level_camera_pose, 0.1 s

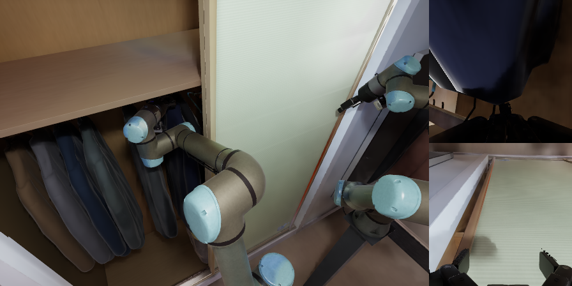R 612 645 921, -23 88 41, -88 0 -48, 88. L -205 555 882, 16 18 97, -98 11 14, 0. Camera 2063, 0 69 73, 100 0 0
R653661480477588541412500452088 L449639470516518597402511514000

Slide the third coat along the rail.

L452639473522517596403511521000
